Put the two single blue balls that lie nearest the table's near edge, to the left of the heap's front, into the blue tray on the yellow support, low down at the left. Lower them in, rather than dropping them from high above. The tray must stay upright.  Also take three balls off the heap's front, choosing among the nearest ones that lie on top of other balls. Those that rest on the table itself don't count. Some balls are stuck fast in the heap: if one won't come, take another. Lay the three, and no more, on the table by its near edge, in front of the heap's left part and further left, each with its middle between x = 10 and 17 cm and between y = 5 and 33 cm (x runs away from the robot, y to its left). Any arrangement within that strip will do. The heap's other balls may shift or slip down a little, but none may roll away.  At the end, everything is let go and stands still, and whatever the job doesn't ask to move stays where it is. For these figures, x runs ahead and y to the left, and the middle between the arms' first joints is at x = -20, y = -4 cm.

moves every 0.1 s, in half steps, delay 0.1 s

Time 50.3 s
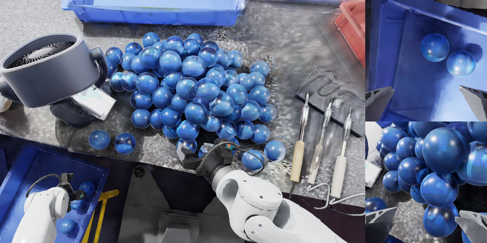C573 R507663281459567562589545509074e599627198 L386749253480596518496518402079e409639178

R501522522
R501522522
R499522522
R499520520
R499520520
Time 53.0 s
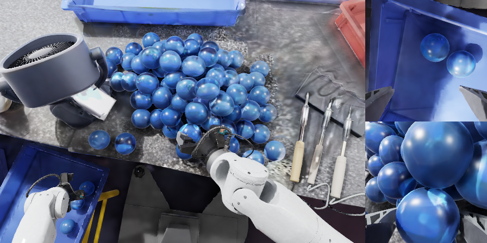C573 R506672292460568562589545508067e593632203 L386749253480596518496518402079e409639178

R482472502
R486478500
R490486499
R494490499
R494490497
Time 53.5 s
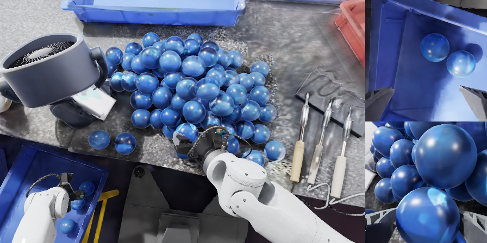C573 R504668291460568562589545508067e592633204 L386749253480596518496518402079e409639178

R493490495
R493492495
R493492495
R493492493
R493492493
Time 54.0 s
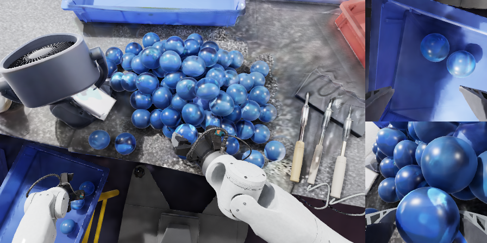C573 R503667290460567562589545509067e592633204 L386749253480596518496518402079e409639178

R493494493
R493494495
R493494495
R493494493
R493494493
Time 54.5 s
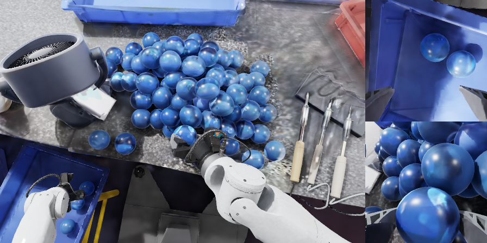C573 R502666288460567562589545509067e592633204 L386749253480596518496518402079e409639178

R490484489
R490476487
R488470487
R491468491
R491478495
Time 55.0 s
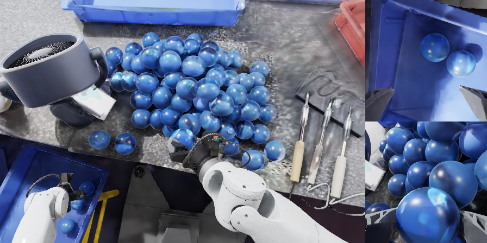C573 R501662285460568562589545508067e592633204 L386749253480596518496518402079e409639178

R494488501
R498496502
R498496500
R498496500
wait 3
R490502501498498500490e497500508
R468516502496494501490e488502528
R442534502494488497490e477502554
